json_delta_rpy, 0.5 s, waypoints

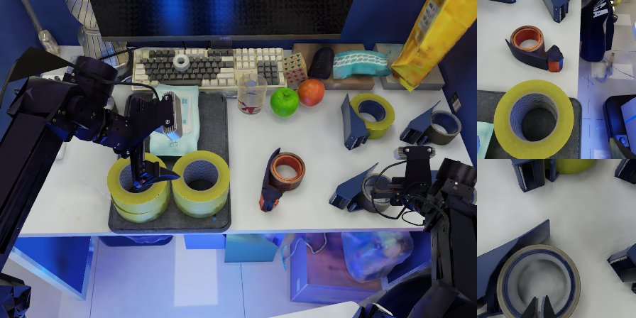R 288 -470 112, 65 -11 -75, -16 -99 0, 0. L 354 6 269, -6 -73 -68, -100 8 0, 87. Camera -14 -3 858, 49 -15 -86, -20 -98 6

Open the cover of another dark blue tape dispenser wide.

{"right": {"position": {"x": 46.5, "y": -7.9, "z": -16.6}, "rotation": {"roll": 0.1, "pitch": -0.1, "yaw": -0.9}}, "left": {"position": {"x": 0.0, "y": 0.0, "z": -0.1}, "grip": 1.00}}
